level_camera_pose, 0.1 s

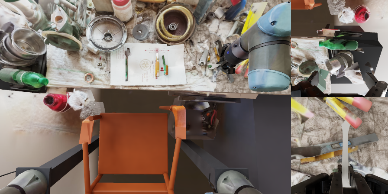R 356 571 200, 14 99 1, 8 -1 -100, 14. L -599 215 0, -1 89 46, -100 -2 2, 87. Camera 625, 0 100 8, 100 0 0
R589643300514599501508499400014 L350554250499589546400498502087

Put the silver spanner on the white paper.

R589636300514599501508500400000
